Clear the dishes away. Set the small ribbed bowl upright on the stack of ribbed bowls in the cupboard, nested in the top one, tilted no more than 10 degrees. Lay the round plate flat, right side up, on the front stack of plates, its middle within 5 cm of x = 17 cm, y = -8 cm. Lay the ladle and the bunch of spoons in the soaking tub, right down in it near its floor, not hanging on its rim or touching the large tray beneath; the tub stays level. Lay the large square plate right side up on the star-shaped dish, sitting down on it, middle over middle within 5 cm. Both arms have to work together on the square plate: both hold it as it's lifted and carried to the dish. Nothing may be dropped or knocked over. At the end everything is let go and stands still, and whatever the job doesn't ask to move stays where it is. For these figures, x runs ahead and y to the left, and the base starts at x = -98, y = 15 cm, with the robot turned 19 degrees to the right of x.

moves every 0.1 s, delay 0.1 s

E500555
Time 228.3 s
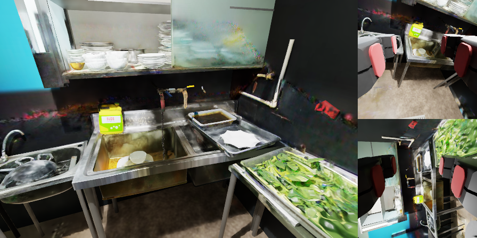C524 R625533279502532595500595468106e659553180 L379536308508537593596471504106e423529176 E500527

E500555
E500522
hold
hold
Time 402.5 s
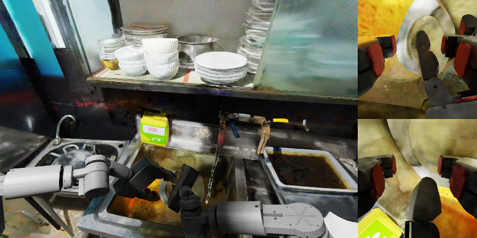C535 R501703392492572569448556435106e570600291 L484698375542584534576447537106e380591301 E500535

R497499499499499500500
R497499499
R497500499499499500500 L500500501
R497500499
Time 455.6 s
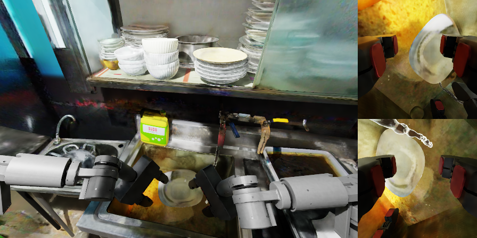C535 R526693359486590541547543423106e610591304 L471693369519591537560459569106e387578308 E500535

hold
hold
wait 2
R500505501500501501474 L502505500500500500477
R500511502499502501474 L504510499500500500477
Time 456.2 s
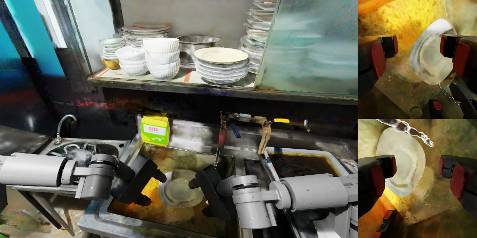C535 R525693359485590541547543423066e610593303 L471693369520591537560459568074e386578308 E500535

R499514501499502500511e495521490 L504513499500500500505
R500515501e494525487 L504513500
R499516500499502501500 L504513500
R500515500 L504512500499500500510
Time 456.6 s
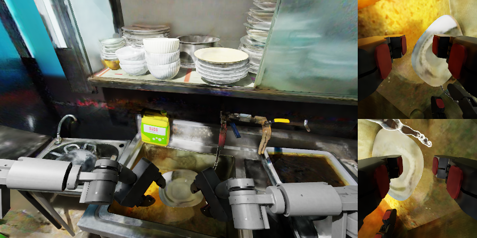C535 R526699360486590541544542421083e609599300 L473699368520591537560459569084e388581308 E500535

R500514502499502500500 L504512500
R499511501499501500505e494514491 L503509500
R497510502500500500478e495515490 L503509500500501500492
R496511502500500500479 L503510502500500500478
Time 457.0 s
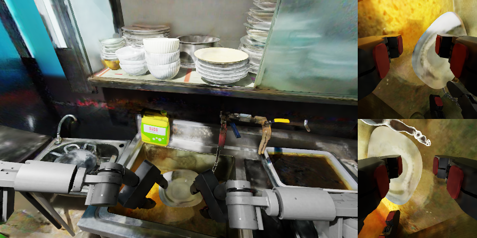C535 R525704361486591540543542420037e607602298 L474703369520591537560459569056e390583307 E500535

R497509503500500500517 L504510502500500500506
R497508504 L504508502500500500507
R497508503500500500507 L503508501
R497507502e495508494 L503507501500500500509e503508497
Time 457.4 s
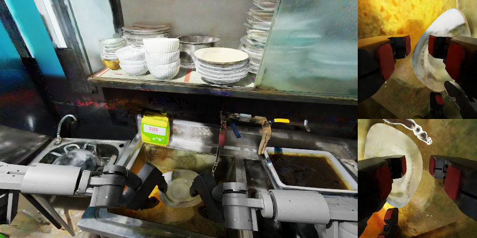C535 R525708362487591540543542420063e605604297 L476707369520591536559459569063e392585307 E500535

R497506502500500500482e495508494 L502506501500500500487
R497506502500500500494 L502505501500500500483
R498505502500500500508 L502505502500500500513
R498504502 L503504502
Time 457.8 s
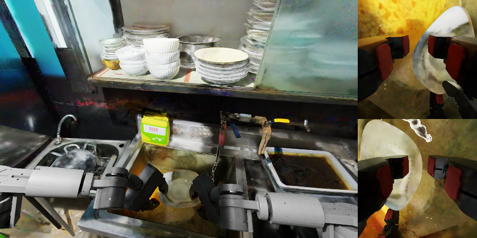C535 R524711363487591540543542420032e603606295 L477709370520591537560459569048e394587306 E500535

R498504502500500500509 L502504501
R498504502 L501504500500500500510
R498503501 L501503501
R499503500500500500495 L501502501500500500484
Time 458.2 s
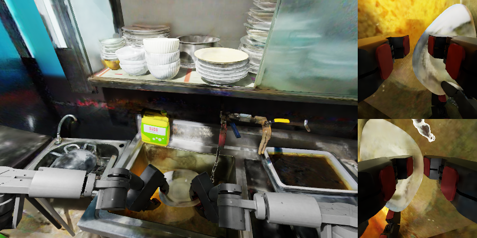C535 R523712364487591540543542420049e602606295 L477711370520591537561459568045e395588306 E500535

R499502501500500500482 L502502501500500500489
R499502502500500500495 L501502502500499500513
R499502501 L501503500
R499503501e499505496 L501503500
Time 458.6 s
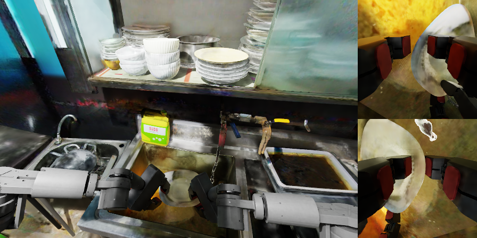C535 R523712365487590541543542420026e602607295 L478711371520591537561459568029e396588306 E500535

R499503501500500500505e498505496 L501503500
R499502500500500501510 L500502501500499499506
R499502500500500500484 L501501501500499500492
R499502501500500500481 L500503500500499500482
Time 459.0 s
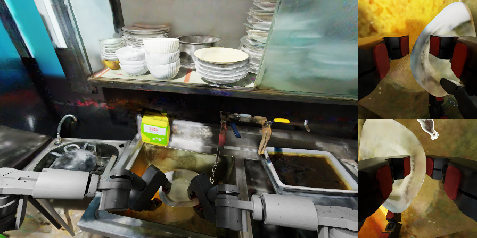C535 R521713365486590541543543420015e601608294 L479712371520591537562459567018e397589306 E500535

R498502501 L500503500500499499496
R500503499500500500489 L500503500
R500502500500500500494 L500502500
R500503500499500500489 L501503499
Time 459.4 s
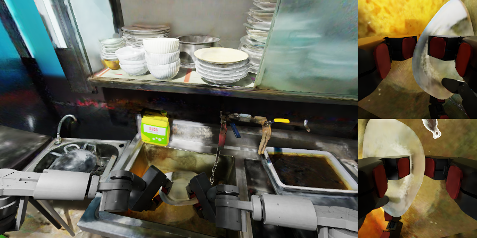C535 R521713366486590541543543421008e601608294 L480713371521590537562458567002e397589306 E500535

R500504498
R500502498
hold
hold
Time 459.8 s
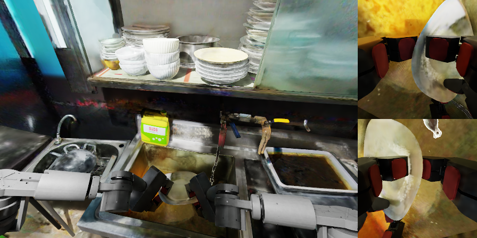C535 R521714366485590541543543420002e600608294 L480713371521590537561458567002e397590305 E500535

hold
hold
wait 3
R498479496 L497478497
R495457493 L495457494
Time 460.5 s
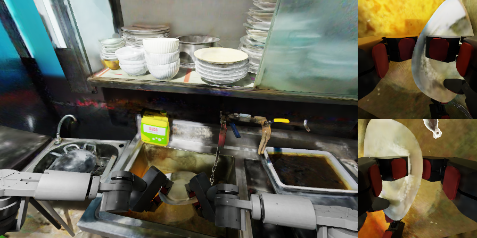C535 R521713365486590540543542420002e600607295 L480713370521591537561459568002e396588306 E500535

R494449495 L491448496
R493449497502498499498 L489447498502501502500
R492448498502497499498 L488448499
R492448499 L488447499
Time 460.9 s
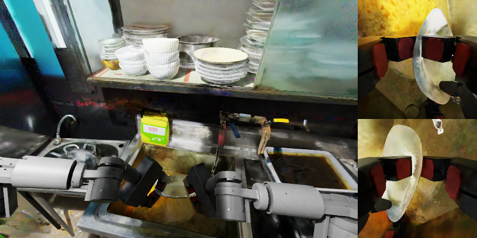C535 R516690361485590540542543420002e599601299 L476690367520591537557459571002e389577308 E500535

R492448498502497499498e484489505 L489448497502501501500
R492448497502497498498e482492503 L490448496503501501500
R494449496502498498498 L491448495503501501500
R494448493502497499498 L492448494503501501500
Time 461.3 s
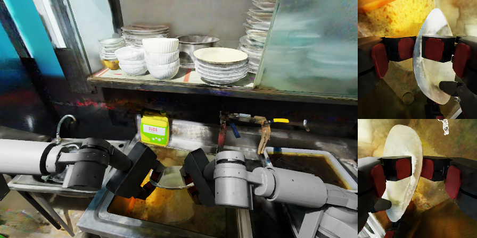C535 R513672360485590541543544421002e594595302 L473671365520590539555457571002e384568309 E500535

R497448493503497499498 L494448492503501501500e495481500
R498449492503497499498e483487503 L495448490503501501500e498483500
R499448492503497499498e480488501 L495448489504501502500
R499449491503497498498 L496448489504501502500
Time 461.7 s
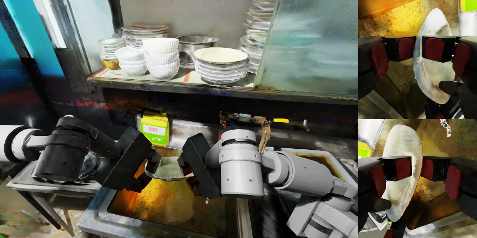C535 R511647356483588544545547424002e586587304 L471647360519588543553454571002e382558309 E500535

R499448491504497498498 L496448489504501501500
R498448492504497499498 L496448489504501501500e504480499
R499470495502497499498 L497470494502501502500e505492500
R500492498 L498492499501502502500
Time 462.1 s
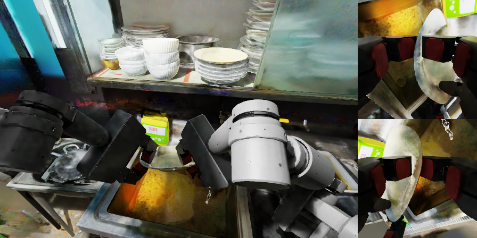C535 R510628354483586548547550427002e578583304 L470628357519586547552451570002e383550309 E500535

L499500501501503502500
L499500501501503502500
L499499501501503502500
L499499501501503501500
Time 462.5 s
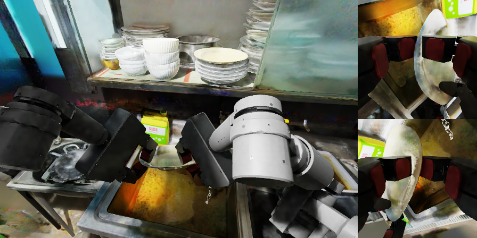C535 R510629353483586547547549427002e577583304 L470629356518587546552451571002e384549309 E500535

L499499501501503501500
L499500501501503502500
L499500501501503502500
L499499500500503502500
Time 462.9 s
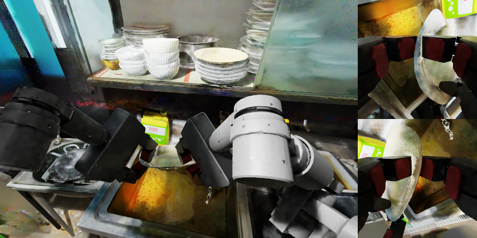C535 R510629353483586547548549427002e577583304 L470629356519587546552451570002e383550309 E500535

L499499501500502502500
L499499501501503502500
L499500500501503502500
L499499501501503502500
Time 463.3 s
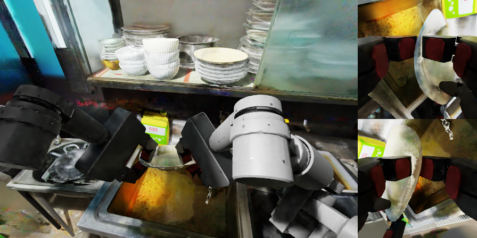C535 R510629353483586547548549427002e577583304 L470629356518587546552452571002e384549309 E500535

L499499501501503501500
L499500501501503502500
L499500501501502502500
L499499501501502502500
L499499500501503501500
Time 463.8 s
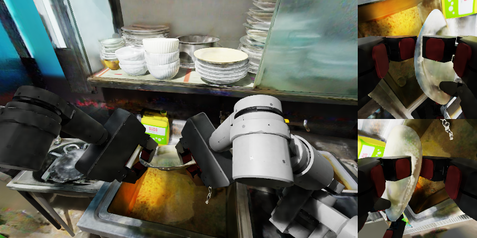C535 R510629353483586547548549427002e577583304 L470629356518587546552451570002e384549309 E500535

L499499500501503501500
L499500501501503502500
L499500501501503502500
L499499501501503502500
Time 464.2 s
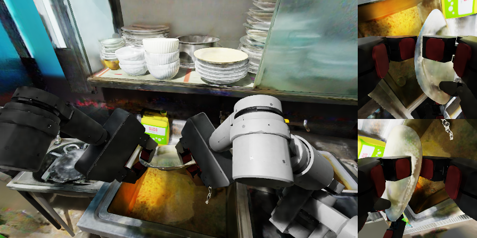C535 R510629353483586547548549427002e577583303 L470629356519587546552451570002e383550309 E500535

L499499501500502502500
L499500501500502502500 B495501499
L499500501501503502500 B490501497
L499499501501503502500 B485502496
L499499501501503501500 B482502495
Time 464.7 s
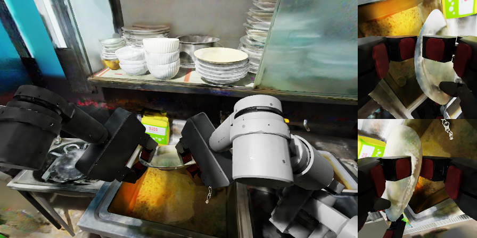C536 R508631354483586547547549427002e574584303 L467630357519587546552452570002e381551310 E500535

L499499500501503501500 B480502495
L499499501501503502500 B480502495
L499500501501503502500 B480502495
L499500500501503502500 B480502494
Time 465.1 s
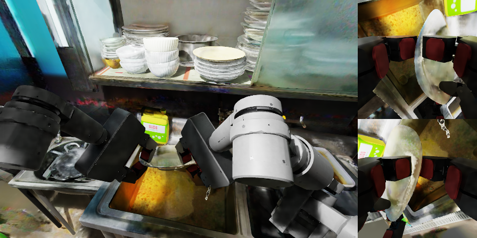C536 R507629354483586547547549427002e574583304 L467629357519587546552451570002e380550311 E500535

L499499501501502502500 B480502494
L499499501 B480502494
L499500500501503502500 B479502494
L499500500501503501500 B479502494
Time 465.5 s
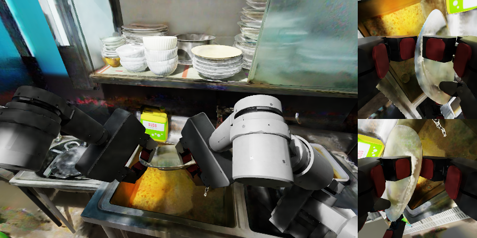C535 R509630355482586547548549428002e576583306 L469630357518587547551451571002e383550310 E500535

L499500501501503501500 B479502494
L499499501500503502500 B479502495
L500499501500503502500 B480502495
L500499501501503502500 B480502494
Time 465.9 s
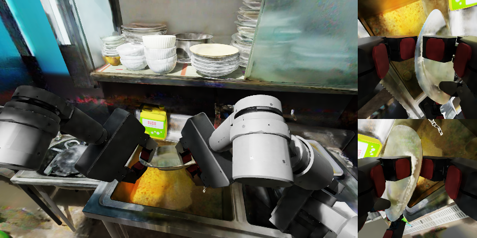C535 R508630354482586547548549427002e574583304 L467629357519587546551451571002e381550309 E500535

L499500501501503502500 B480502494
L499500501501502502500 B480501494
L499499500501502502500 B480501494
L499499500501503502500 B480501494
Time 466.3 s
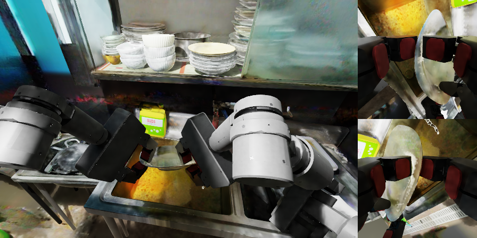C534 R508628358482586547549549428002e575581309 L467627360518587546551452571002e381548312 E500535

L499500501501503501500 B480502495
L499500501501503501500 B479502495
L499499501501503502500 B479502494
L499499501501503502500 B479502494
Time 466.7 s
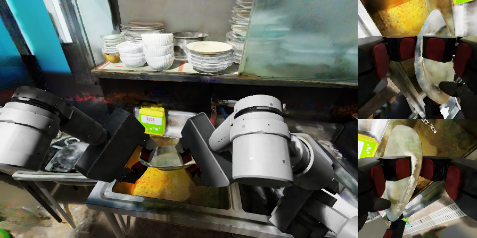C535 R510628353483586547547549427002e577582303 L470628356519587546552451570002e383549309 E500535

L499499501501503502500 B479502494
L499500500500503502500 B480502494
L499500500500503502500 B480502495
L500500501501503502500 B480502494
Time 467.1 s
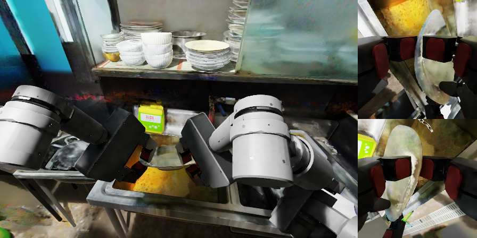C535 R510628355483586547548549427002e576582305 L469628358519587546552451570002e383548311 E500535

L500499501501503502500 B480502494
L499499500501503502500 B480501494
L499499501501503501500 B480501494
B480501495
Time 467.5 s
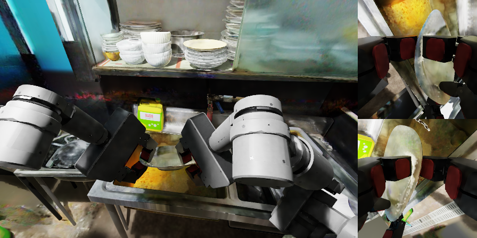C535 R508629353483586547548549427002e575583303 L467629355519587546552452570002e381550309 E500535

L499500500501502502500 B485500490
L499500501501502502500 B489498486
L499500501501503502500 B494497482
L499499501501503502500 B497496479
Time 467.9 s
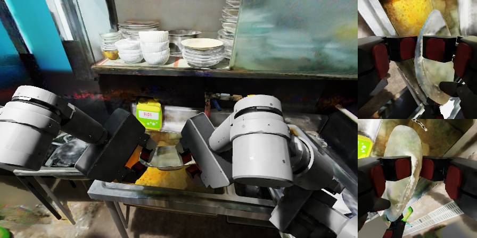C536 R510633352484586548546549426002e576587301 L470633355519587546553451570002e383553311 E500535

L500499501501503502500 B498495478
L499500501501503502500 B499495478
L499500500501503502500 B499495477
L499499500501503501500 B500495477
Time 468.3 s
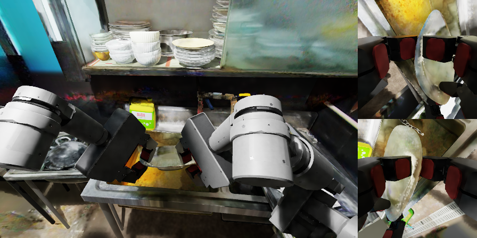C536 R507630355484586548546549426002e573583304 L466630359519587546553451569002e379550314 E500535

B501495477
L499499501500503502500 B501494477
L499500501500503502500 B501494477
L500500501501503502500 B501494477
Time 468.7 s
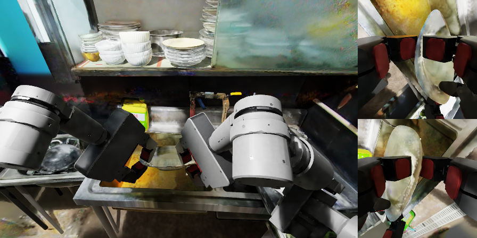C535 R510629355483586547547549427002e576583305 L470629358519587546553451570002e383550313 E500535

L500499501501502502500 B501494477
B501495477
L499499500501503502500 B501495477
L499500500501503501500 B501495477
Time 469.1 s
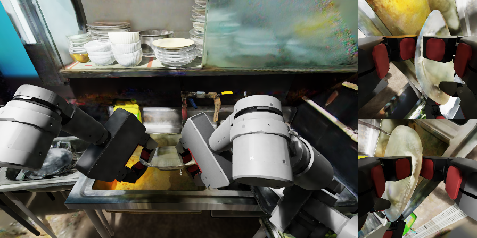C536 R511631356483586547547549427002e577585306 L470631359518587546552452570002e384551313 E500535

L499500501501503501500 B501494477
L499499501501503502500 B501494477
L499499501501503502500 B501494477
L499500501501503502500 B501494477
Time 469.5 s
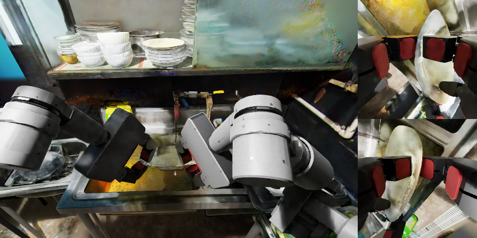C536 R509629354483586547548549427002e575582304 L468629357519587546552451570001e382549310 E500535

L499500501501503502500 B501495477
L499499501501503502500 B501495477
L499499501501503502500 B502495477
L499500501 B502494477
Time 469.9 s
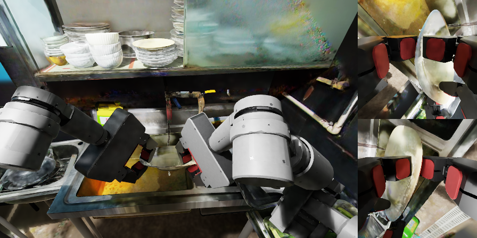C536 R513629356483586547547549427002e580582306 L473629359519587546552451570001e386549313 E500535

B502494477
B501494477
B501494477
B501495477
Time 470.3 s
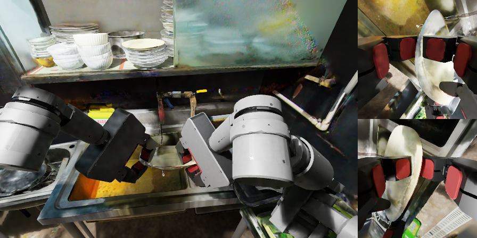C535 R508627352483586547547549427002e574581302 L467627356519587546553451569001e380547310 E500535

B501495477
B501495477
B502494477
B502494477
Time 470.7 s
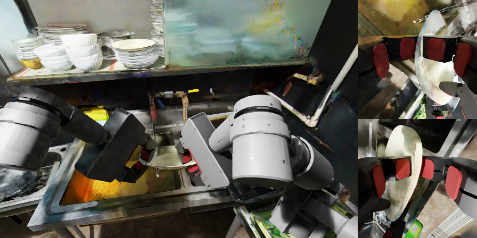C535 R509627352484586548546549426002e574581302 L468627356519587546553451569001e381547311 E500535

B502494477
B501495477
B501495477
B501495477
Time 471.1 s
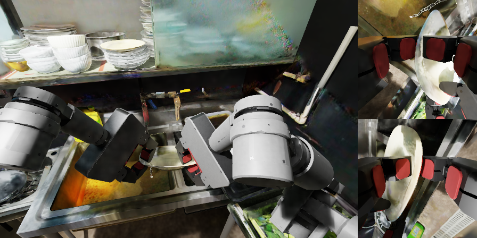C536 R509630354483586547547549427002e575584303 L468630357519587546553451570001e382551311 E500535

B502494477
B502494477
B502494477
B502495477
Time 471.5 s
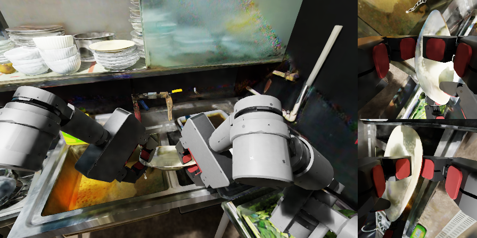C536 R509631355483586547547549427002e575584304 L468631359519587546553451569001e381551313 E500535

B501495477
B501495477
B501495477
B502495477
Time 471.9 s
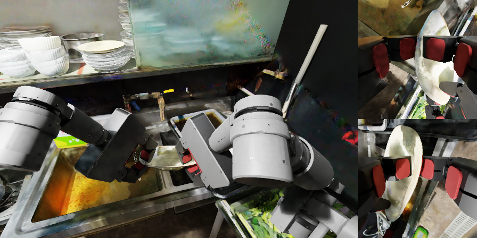C536 R508631357484586548546549426002e574585306 L468631361520587546554451569001e381551316 E500535

B502494477
B502494477
B502494477
B501495477
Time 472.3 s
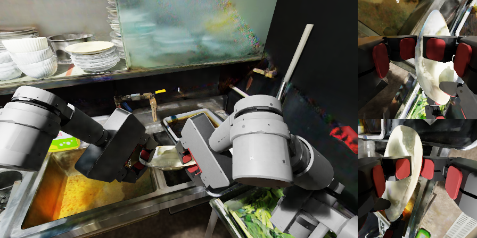C536 R511630355483586548546549426002e577584304 L470630359519587546553451569001e383551313 E500535

B501495477
B501495477
B502495477
B502495477
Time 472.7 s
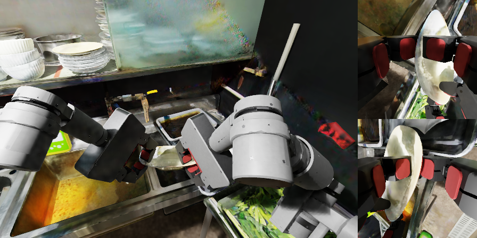C536 R508629357483586547547549427002e574582306 L468628360519587546553451569001e381549314 E500535

B502496483
B501497488
B501498493
hold
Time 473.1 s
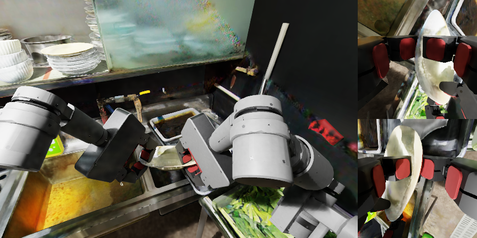C536 R510630353483586547547549427002e576584303 L469630357519587546553451570001e382551311 E500535

hold
hold
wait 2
R506500503 L504500503500503501500
R512501505501500499498 L509500506500503501500
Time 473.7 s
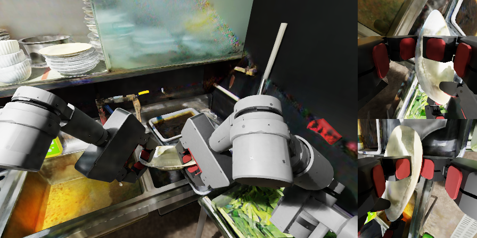C536 R510630353483586548547549427002e576584303 L469630357519587546553451570001e383551311 E500535

R514501507 L512501508501504502500
R514502507500501499498 L512501508501504502500e514508504
R514502507 L512501508501504502500e513509504
R514501506 L512501508501504502500
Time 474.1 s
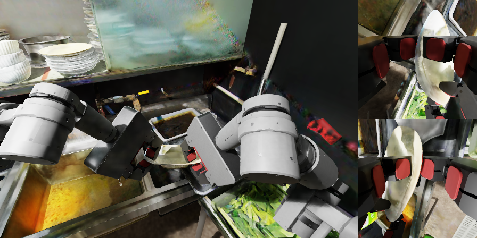C536 R515631356484586548546550426002e579585304 L474631359520587546553451569001e387552312 E500535

R514501506 L512501508501504502500
R513501506500500499498 L511501507501504502500
R513501506 L511501507501504502500
R513501506501500499498 L511501507501504502500
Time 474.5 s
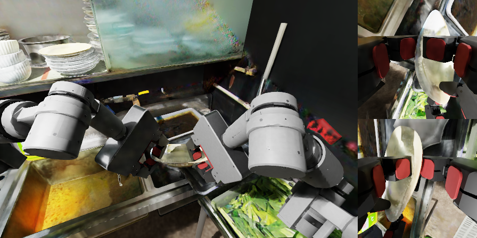C536 R520632358485587548545549425002e583586304 L480631362520587545554452569001e392553312 E500535

R513502507 L512501508501504501500e510506502
R513502507500500499498 L512501508501504501500e511506501
R514501506 L511501508501504502500
R514501506500500499498 L512501508501504502500
